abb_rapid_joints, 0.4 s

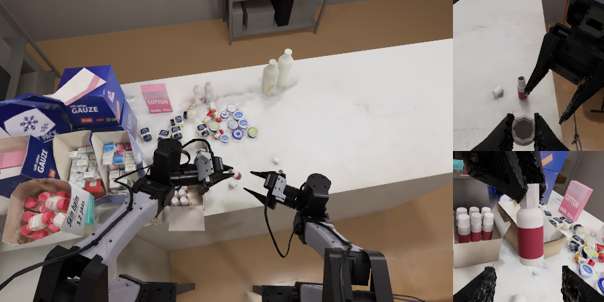R joints -2 88 24 46 -69 -30, 310 -85 154, 39 91 -12, 90 -35 24, 49. L joints -18 87 50 6 54 30, 321 -21 198, 22 -93 -31, -98 -21 -5, 17. Camera 52 -23 878, 44 1 -90, 3 -100 0
T_ROB_R: MoveAbsJ [-2.3,87.7,24.4,45.9,-68.6,-30.4], vmax, fine, tool0;
T_ROB_R: g_MoveTo 49.4;
T_ROB_L: MoveAbsJ [-18.1,87.1,50.0,5.6,53.9,29.5], vmax, fine, tool0;
T_ROB_L: g_MoveTo 17.0;

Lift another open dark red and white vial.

T_ROB_R: MoveAbsJ [1.6,91.5,26.8,54.4,-63.1,-26.7], vmax, fine, tool0;
T_ROB_R: g_MoveTo 49.7;
T_ROB_L: MoveAbsJ [-18.1,87.1,50.0,5.6,54.0,29.6], vmax, fine, tool0;
T_ROB_L: g_MoveTo 13.2;
